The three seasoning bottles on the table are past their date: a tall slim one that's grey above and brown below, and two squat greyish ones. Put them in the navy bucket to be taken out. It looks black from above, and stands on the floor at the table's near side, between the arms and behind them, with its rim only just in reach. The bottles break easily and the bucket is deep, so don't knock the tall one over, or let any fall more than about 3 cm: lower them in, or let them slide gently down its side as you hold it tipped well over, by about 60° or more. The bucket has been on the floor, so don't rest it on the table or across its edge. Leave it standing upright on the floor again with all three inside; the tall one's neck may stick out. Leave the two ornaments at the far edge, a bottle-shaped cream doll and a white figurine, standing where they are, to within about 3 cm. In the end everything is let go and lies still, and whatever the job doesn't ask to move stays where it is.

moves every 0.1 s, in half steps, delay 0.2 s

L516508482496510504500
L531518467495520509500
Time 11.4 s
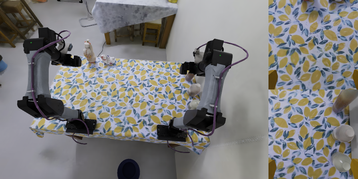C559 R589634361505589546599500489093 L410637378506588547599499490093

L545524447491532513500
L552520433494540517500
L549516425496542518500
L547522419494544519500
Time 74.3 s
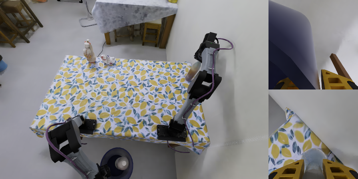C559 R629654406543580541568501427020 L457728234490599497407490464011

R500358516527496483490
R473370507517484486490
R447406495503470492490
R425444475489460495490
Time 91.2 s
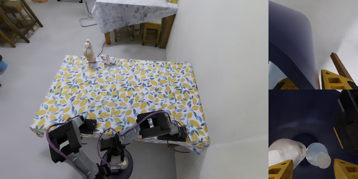C559 R474715247482579441403477498050 L458729235491600499407491464011

R562420540503496494500 L526582494499512488490
R574428541501496492505 L526596494497514488490
R580428537501496492500 L526600496497516488490
R588434536501496494505 L526598496495516488490
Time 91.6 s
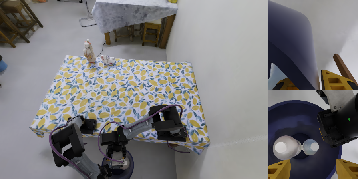C559 R478704251481578440403474497056 L459735235492600500406493465011

R592438533501496494500 L528598497495516486490
R594448533503498492505 L528598497497518486490
R594456535503500492500 L532598495496516484490
R587466532505500491500 L535596493495516484490
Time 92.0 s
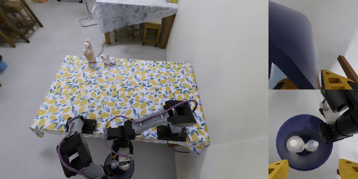C559 R488694254482576438404474496062 L459749235493600500404493471011

R581474528505500491500 L539594488494516482490
R560484522505500491500 L543592484492516481490
R546492520505500491500 L544590482490516481490
R534496517505500491500 L545592486490516481490
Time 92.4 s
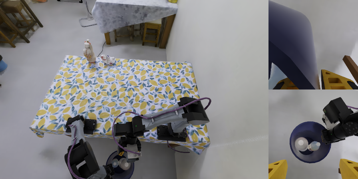C559 R498688257482576438404474496064 L460764236493600502403494477011

R528498517505502493500 L543592486492516481490
R526496516506502495500 L543592490492516481490
R524496516506502495500 L541592492494516480490
R522494516506502495500 L540592494494516480490
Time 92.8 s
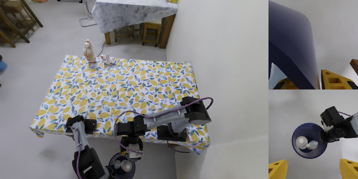C559 R500688257484576438403475495064 L462778234495600501401496484011

R520492516506502495500 L542592494494516480490
R520492516506502495500 L542592494492516481490
R520492516506502495500 L543590492492514479490
R520492516506502497500 L545590490492514479490
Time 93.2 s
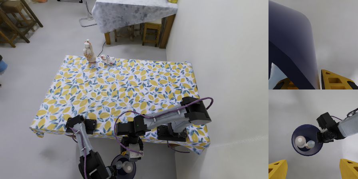C559 R500688257484577438403476495064 L464794234497600501400497491011

R518492516506502497500 L547588486492516477490
R517494512506502497500 L547588486490516477490
R515498513506500495500 L549586483490516477490
R515498513506500495500 L551586483490516477490
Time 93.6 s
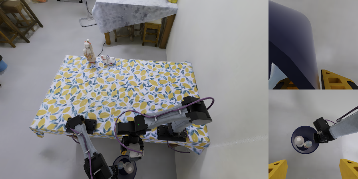C559 R501687258484577438403476496064 L465807233499600501400499495011

R515498511506500495500 L552586481490516477490
R513498511506502497500 L545578488492514479490
R511498511 L536572495492514483490
R511498511 L521556506495512488490
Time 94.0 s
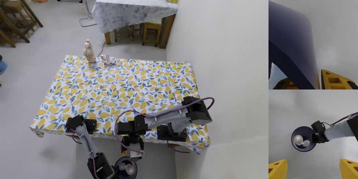C559 R501688258484577438403476495064 L468823231502600498400502502011

R511498511 L507546515497510492490
R511498511 L500534518497508494490
R511498511 L495528515498506496490
R511498511 L495524509494504497490
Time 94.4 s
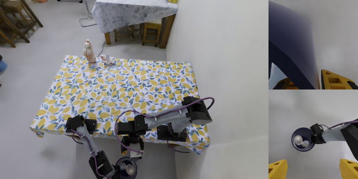C559 R501687258484577438403476495064 L467830233501600499400501505011

R509502509 L494522503492504497490
R507506507 L494522499490504497490
R505506508 L492522497490504499490
R505506506 L486524499490504501490
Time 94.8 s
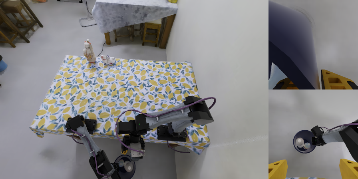C559 R502686258484577438403476495064 L463832238498600504400498506011

R505506506 L480526502490504501490
R503506506 L474526506492502503490
R503506506 L465530511493504507490
R503506506 L460532518493504509490
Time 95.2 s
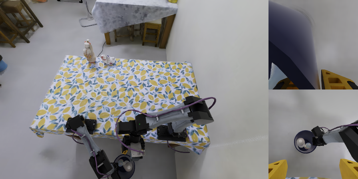C559 R502687258484577439403477495064 L462834238497600503400497505011

R503506506 L452532523495504511490
R503506506 L445532529495504515524
R503504506 L437534538496504516524
R502504504 L434522540496504520540
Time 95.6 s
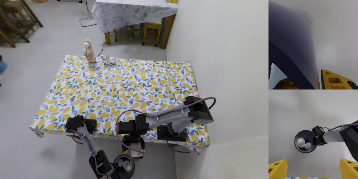C559 R502687258484578439403477495064 L462834238497600504400497505013

R502502502 L430510547496502522525
L434486546496502522516
L439462536494500523500
L453444516490500521500
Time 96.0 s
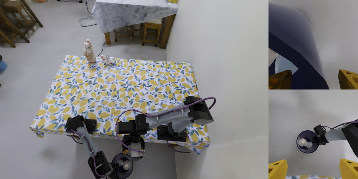C559 R502687259484578440403477496064 L460833240498600506400497507057

L462436504486500519500
L460462506486500517500
L459472510488500517505
L456482520492502517505
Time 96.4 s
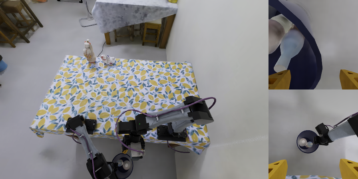C559 R502687259484578440403477496064 L460820239498600505400498507059

L454480526494502519500
L454490524494502519500
L460492518492502517500
L458496520494502517500
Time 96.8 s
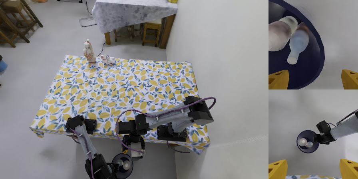C559 R502687259484578440403477495064 L461815238500600505400499507063

L454496524494502519500
L454500524494502519500
L452500525494502519500
L452502523494502519500
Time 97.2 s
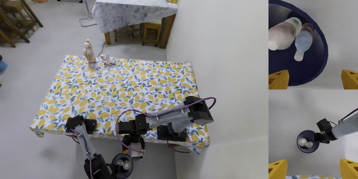C559 R502687259484578440403477495064 L463811237502600504400502507063

L454502522494502519500
L454504522494502519500
L452510525494502521500
L448516527494502521500
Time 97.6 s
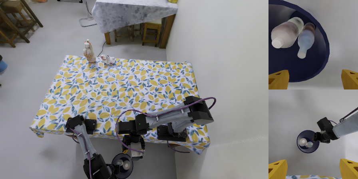C559 R502687259484578440403477495064 L464808236503600504400503507063

L447520529494502523500
L447520529494502523500
L447520529494502523500
L445520529494502523500
L445520529494502523500
L450518523494502521500
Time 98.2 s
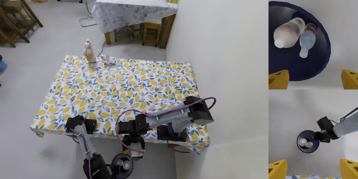C559 R502687259484578440403477495064 L464807236504600504400504507063

L457516514492502519500
L457516514492502519500
L455516516494502521500
L455516516494502521500
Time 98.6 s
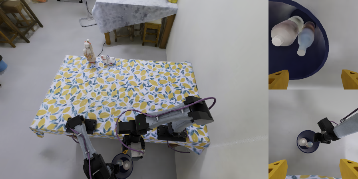C559 R502687259484578440403477495064 L464807238504600505400503507063

L455516516494502521500
L456516518494502521500
L455516516494502521500
L456516518494502521500
L455516516494502521500
L455516516494502521500
L456516518494502521500
L455516516494502521500
L456516518494502521500
L455516516494502521500
L455516516494502521500
L456516518494502521500
L455516516494502521500
L456516518494502521500
L456516518494502521500
L456516518494502521500
L455516516494502521500
L455516516494502521500
L457516514494502521500
L459516512494502519500
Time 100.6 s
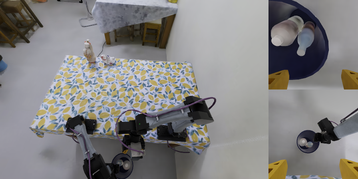C559 R502687259484578440403477495064 L463807238504600505400503507063

L459514512494502519500
L459516512494502521500
L459516512494502521500
L459514512494502519500
L459514512492502519500
L459514512494502519500
L461514510494502519500
L463514508492502519500
L461514508492502519500
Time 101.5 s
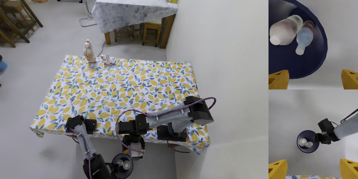C559 R502687259485578440403477495064 L463807239503600505400503507063

L463514508492502519500
L461514508494502519500
L461514510494502521500
L461514510494502521500
L461514510494502521500
L461514510494502521500
L461514510494502521500
L463514510494502519500
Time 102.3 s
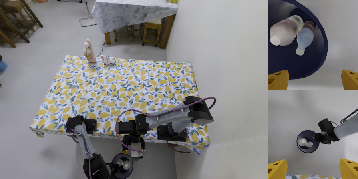C559 R502687259485578440403477495064 L463807238503600504400503507063

L467514511496500516500
L471512511497500512500
L477512510497500510500
L477512510499500508500
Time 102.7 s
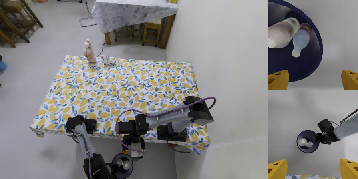C559 R502687259485578440403477495064 L461807238499600502400499508063

L479512510499500508500
L479512510499500508500
L479512510499500508500
L479512510499500508500
L479512510499500508500
L481512510499500506500
